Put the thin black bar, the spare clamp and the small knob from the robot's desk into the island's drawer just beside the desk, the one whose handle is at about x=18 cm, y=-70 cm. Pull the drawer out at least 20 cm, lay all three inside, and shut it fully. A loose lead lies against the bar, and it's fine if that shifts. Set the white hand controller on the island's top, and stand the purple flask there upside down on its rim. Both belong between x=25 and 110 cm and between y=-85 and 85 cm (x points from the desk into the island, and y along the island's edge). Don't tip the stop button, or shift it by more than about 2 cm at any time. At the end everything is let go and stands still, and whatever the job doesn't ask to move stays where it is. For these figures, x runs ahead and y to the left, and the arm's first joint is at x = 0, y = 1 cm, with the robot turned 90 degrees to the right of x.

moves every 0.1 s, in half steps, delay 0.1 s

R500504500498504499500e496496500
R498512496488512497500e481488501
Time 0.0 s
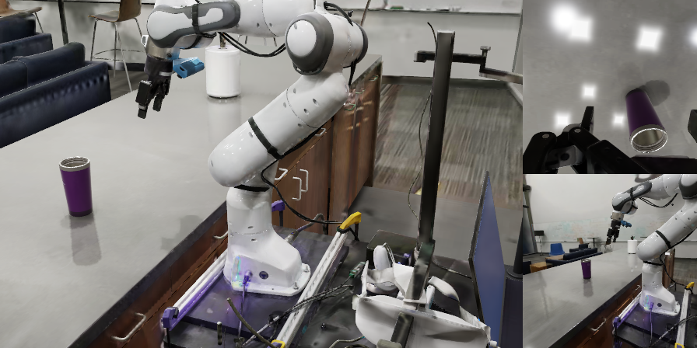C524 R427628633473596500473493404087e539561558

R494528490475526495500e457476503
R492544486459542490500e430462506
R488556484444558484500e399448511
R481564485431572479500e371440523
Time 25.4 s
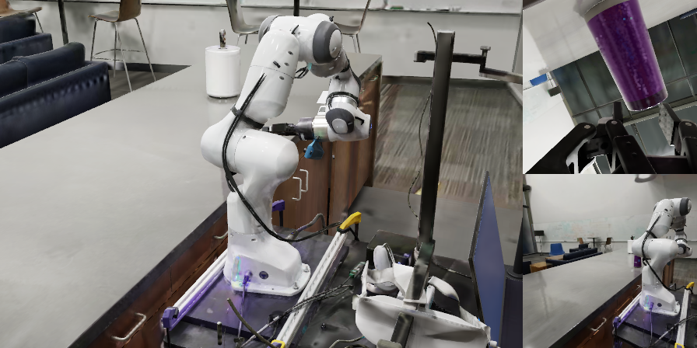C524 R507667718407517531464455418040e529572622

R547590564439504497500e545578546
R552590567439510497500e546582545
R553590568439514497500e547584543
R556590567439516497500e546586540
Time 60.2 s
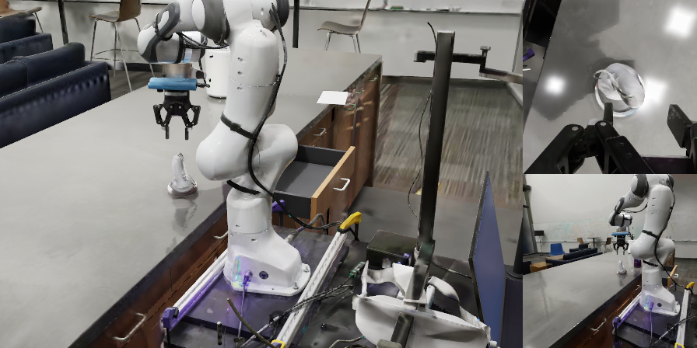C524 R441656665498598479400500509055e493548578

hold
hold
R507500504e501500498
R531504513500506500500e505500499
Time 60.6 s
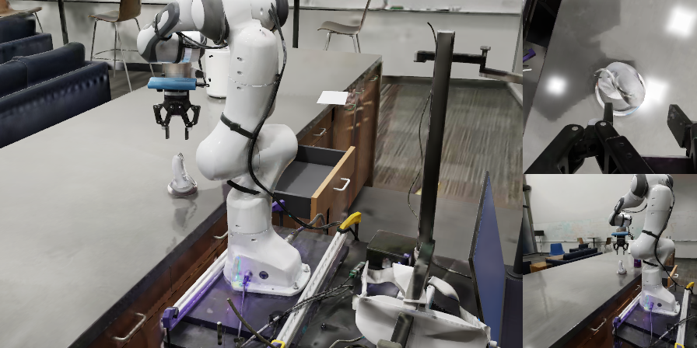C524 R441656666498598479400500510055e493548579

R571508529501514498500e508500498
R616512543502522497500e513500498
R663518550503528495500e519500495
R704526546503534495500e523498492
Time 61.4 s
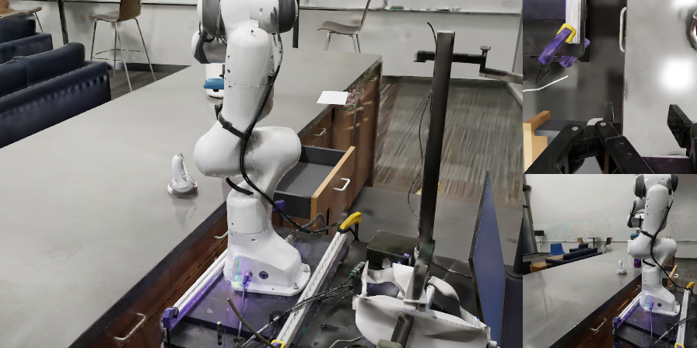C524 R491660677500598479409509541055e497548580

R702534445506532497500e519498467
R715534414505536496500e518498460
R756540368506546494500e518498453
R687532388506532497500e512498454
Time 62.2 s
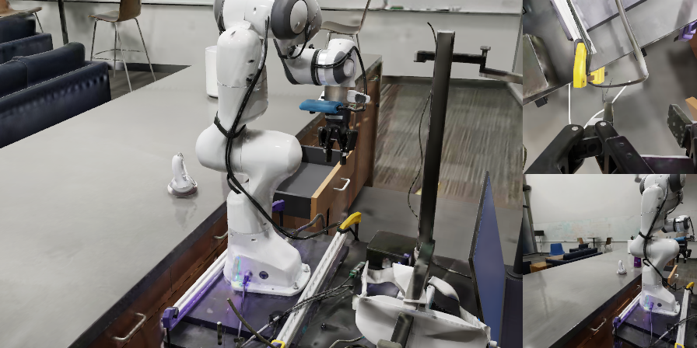C524 R563669645496597476440517578055e504548575

R593536309507534500500e488500445
R569538295505536499500e480502442
R557544260505540499500e474502441
R534548240507542500500e468502440
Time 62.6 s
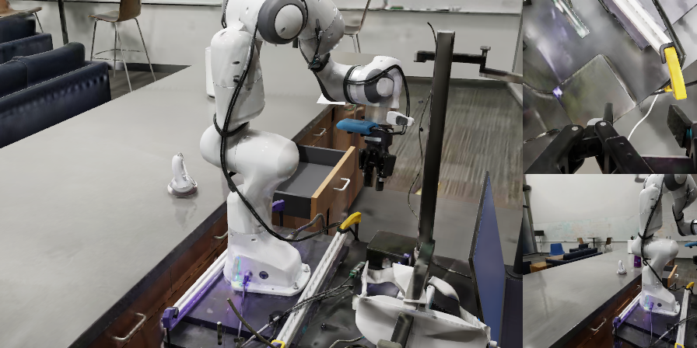C524 R583674611491596474461520590055e504548570

R501548249509542501500e459502442
R470546275510538499500e455504446
R450542310510534499500e451504453
R439538345511528497500e448504461
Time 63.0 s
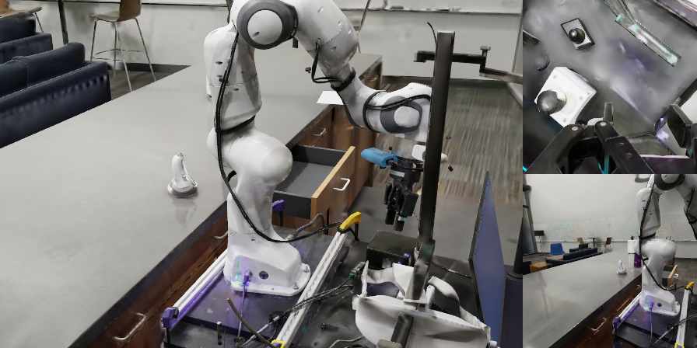C524 R586681568482595476486522597056e503548564

R436534378511524497500e452504468
R441530411512518495500e453504473
R450524443510510494500e456502480
R464518475510504494500e462502483
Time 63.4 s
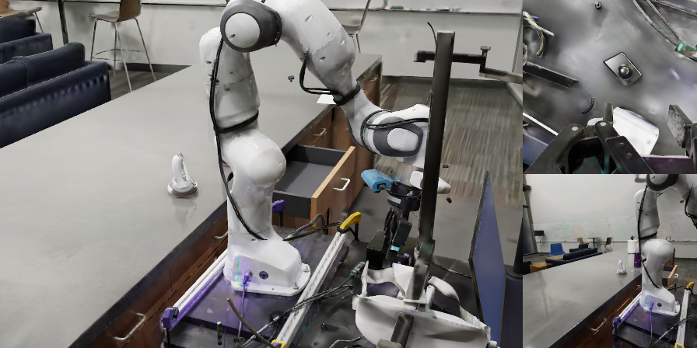C524 R578685544476595479503522598056e500549561

R478512501511498493500e466502487
R488510516509494492500
R494508522509492492500
R494508522509492492500
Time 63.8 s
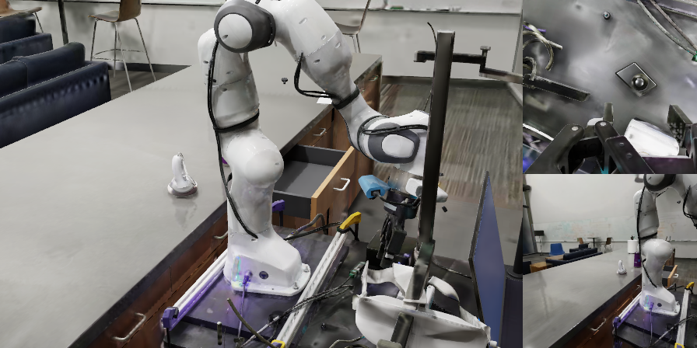C524 R575686540475595481507522597056e498549560

R496506523509492492500
R496506523509492492500
R494506522509492492500
R494506522509492492500
R494506522509492492500
R494506522509492492500
R494506522508492493500
R494506519508492493500
R497502514505494496500
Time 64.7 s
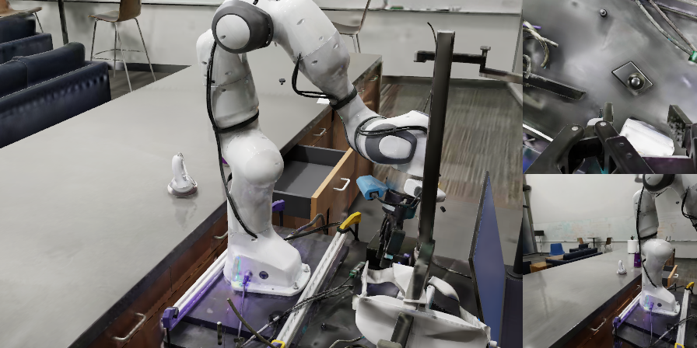C524 R575687541477596482505519598056e497549560

R498502511504496498500
R499500506
R499502506
R499502506
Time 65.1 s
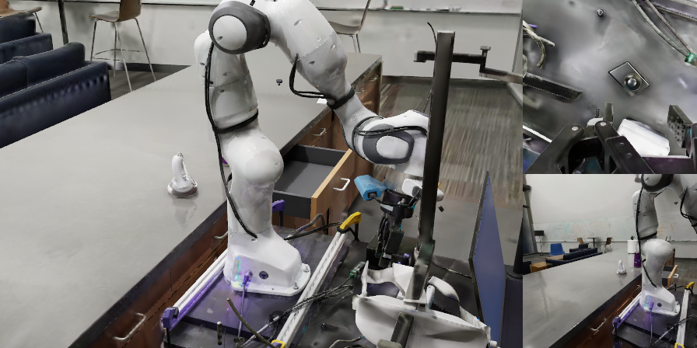C524 R574687542477596483505518598056e496549559

R499502506
R499502506
R499502506
R500502504
R500500504
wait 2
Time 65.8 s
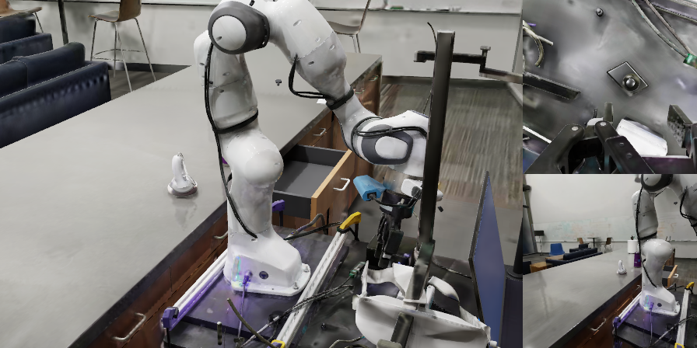C524 R574687543478596483504518598056e496549559

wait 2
R495530497
R488558493
R487560490
R482576483
R483586477
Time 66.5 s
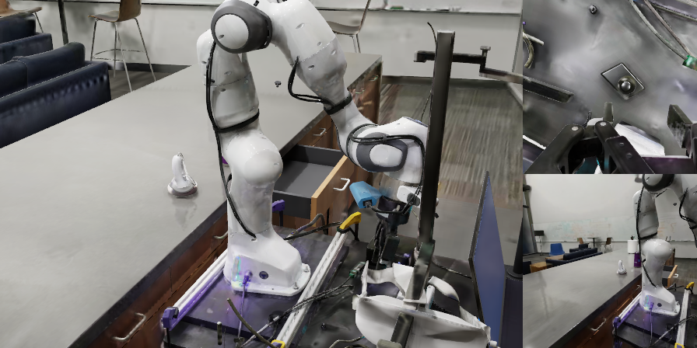C524 R573692543480597485504516599056e498549560

R488574477
R489564475
R492554477
R494548478
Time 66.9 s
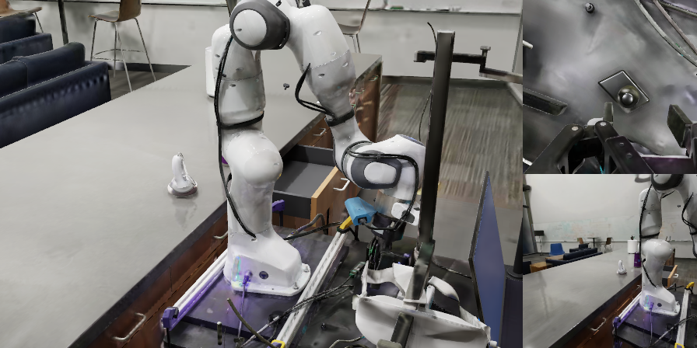C524 R570702542480597484503517599056e508549563

R493546480
R492544482
R492542482
R492542482
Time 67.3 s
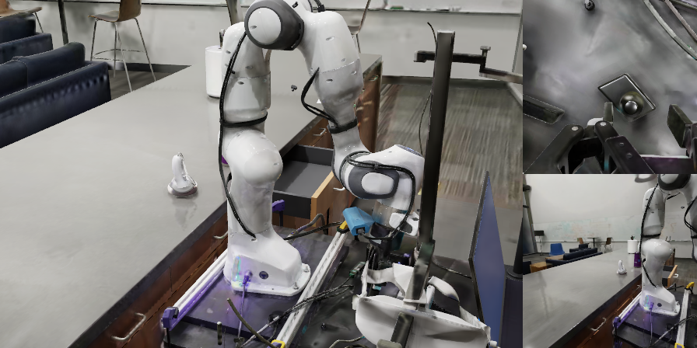C524 R569708541480597484503517599056e515550565

R492542482
R496532484
R497522485
R501514487499502502460
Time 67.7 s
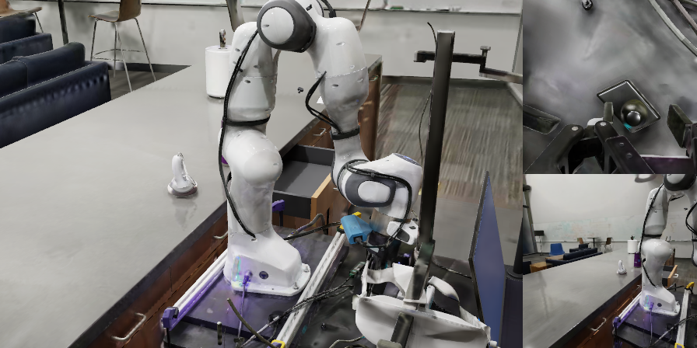C524 R568712540479597484503517599056e521551567

R504508489499502502460
R504506489499502502460
R503506490499502502460
R503506490499502502465
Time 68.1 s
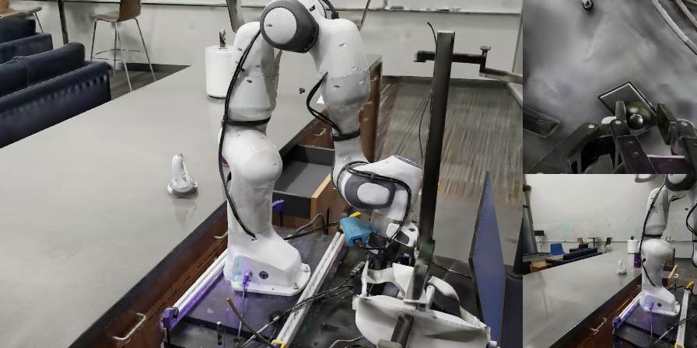C524 R568713540479597484502517599031e522552568

R503506490497502501472
R503506490497502501472
R503506490497502501472
R503506490
R503506490
R503506490
R503506490
R497482494
R490460497
R485430498
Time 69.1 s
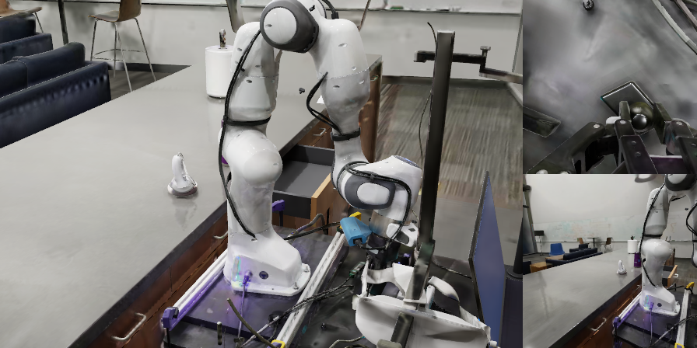C524 R568713539479596484502517599028e521552567

R482404508
R486370513501506498490
R489346515504506498490
R496346511503506495490
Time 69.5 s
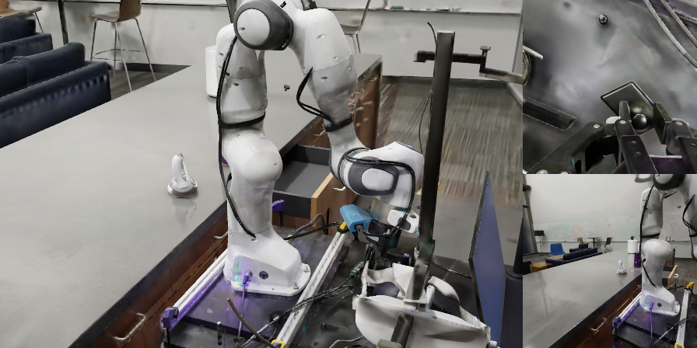C524 R566702539477596482501519598028e507549562

R504350505501506494490
R503392499500504496490
R499434497
R493468496
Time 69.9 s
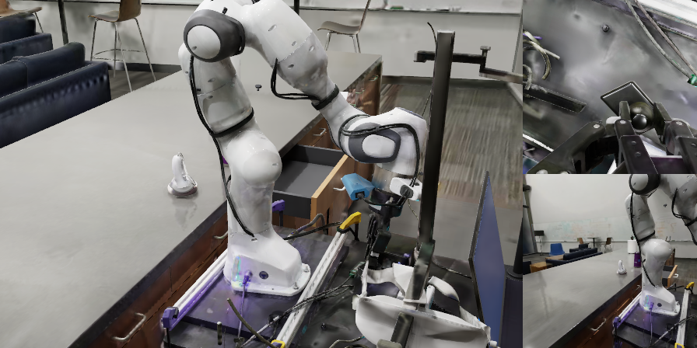C524 R567684540480597485503516599028e484551555

R492484493
R492490493495502504490
R492490493495502504490
R492490493495502504490
R492490493495502504490
R492490493495502504490
R492490493495502504490
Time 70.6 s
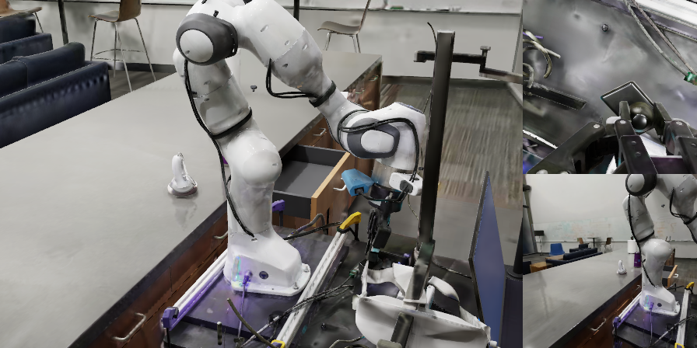C524 R567682540480597486503515599028e481551554

R494490494
R499490495
R503492495
R503492495
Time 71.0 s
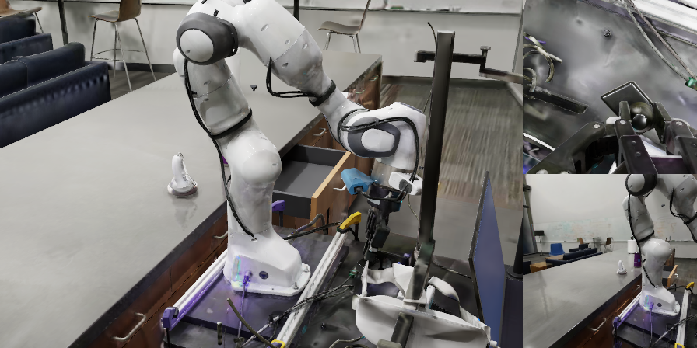C524 R566682540478596485503516599028e481551555

R503494495
R502494497
R502494497
R502494497
R502494497
R502494497
R502494497
R501496498
hold
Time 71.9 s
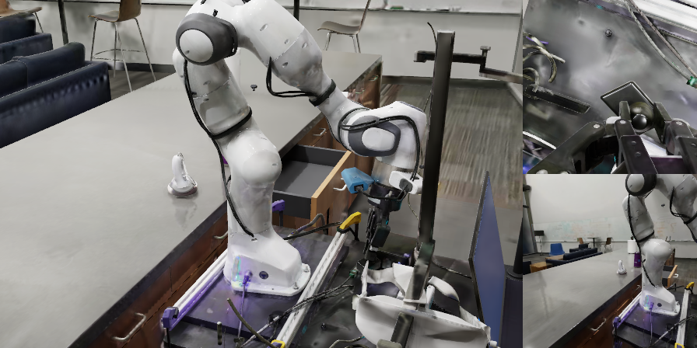C524 R566681539478596484504517598028e480552554

hold
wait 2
R510500510500496500490e509498501
R535496539499486497490e525494505
R571490589500472496490e549488512
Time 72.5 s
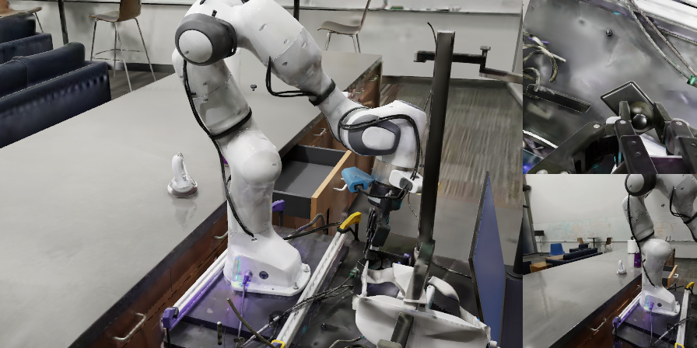C524 R567680540479596483503518598028e480551555

R607486656502454492490e578482524
R625490728506440490490e606478545
R594500681506452494490e595480543
R583510725507444495490e606480565
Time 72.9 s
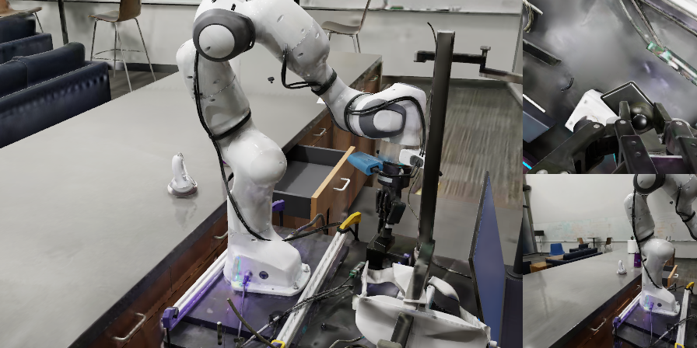C524 R580676562489597480483518597028e486550556

R560518781510434494490e609484588
R541518729511446497490e587490573
R504524786512436500490e586494595
R455534827515426502490e578500614
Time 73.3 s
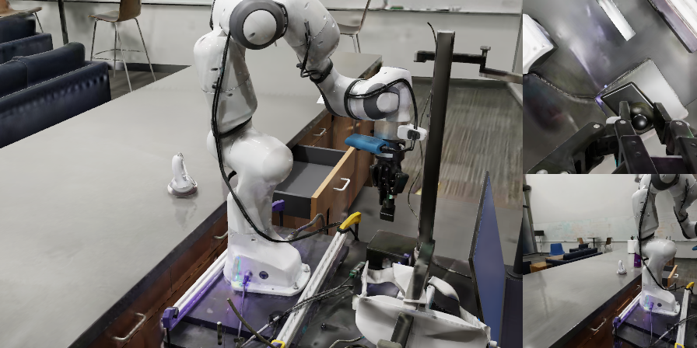C524 R587675599499598481456516588028e497548565

R458530755512442503490e559502594
R405538782514436503490e550506609
R356546786517434507490e535512617
R385540716514448508490e525512593
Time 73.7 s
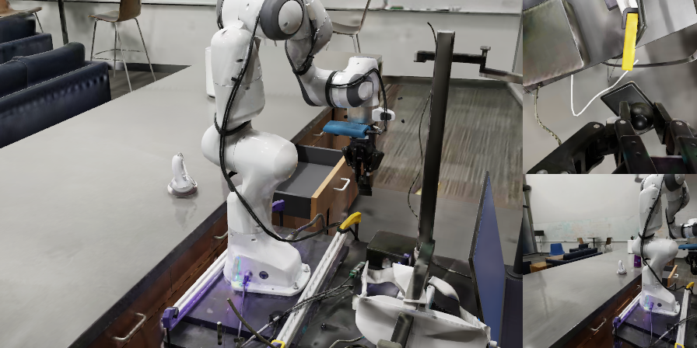C524 R575678642505599488430512570028e503548577

R348544713515448511490e519516596
R335546687515450511490e511518589
R332544669515452513490e505518584
R363538627512464511490e502516568
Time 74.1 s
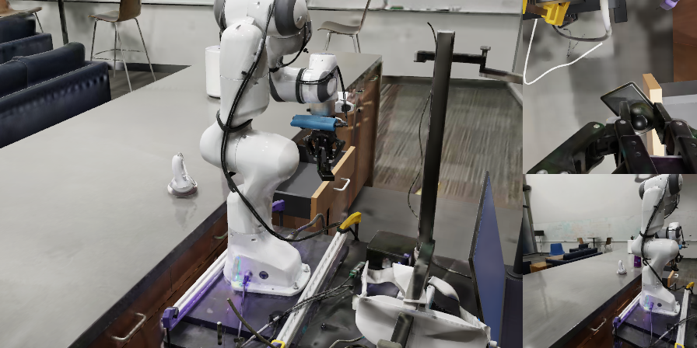C524 R550682674504600496413506549028e503549588

R422530575507478508490e504512549
R479522536506488506490
R511516518504496505490
R519514511504498505490
